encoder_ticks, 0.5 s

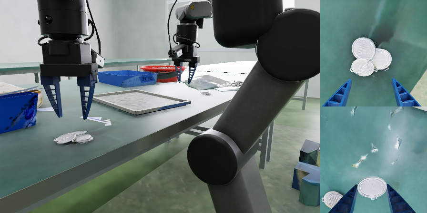R joints -33 -61 46 -114 124 -82 52, 301 -237 65, 3 2 -100, 100 4 3, 41. L joints 5 76 -19 -122 -119 -72 -56, 206 374 64, 0 -1 -100, -93 -37 1, 56. Camera -237 657 191, 58 -78 -23, -80 -60 0
1668,1351,2571,746,3456,1116,2644,41,2100,2911,1834,663,699,1226,1413,56

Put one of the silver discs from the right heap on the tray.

1389,1561,2746,1021,3422,1155,2232,35,2053,2945,1761,689,706,1279,1647,56
